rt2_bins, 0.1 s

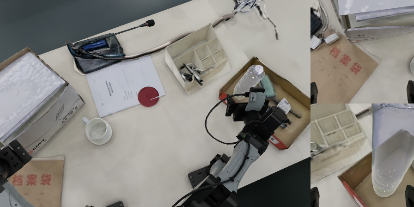R 211 -407 149, 86 -23 -45, -29 -95 -6, 94. L 242 365 307, 40 14 -90, 33 -94 1, 94. Camera 8 9 1082, 30 -11 -95, -36 -93 0

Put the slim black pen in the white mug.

0 135 137 126 129 138 136 53 128 128 128 128 128 128 7
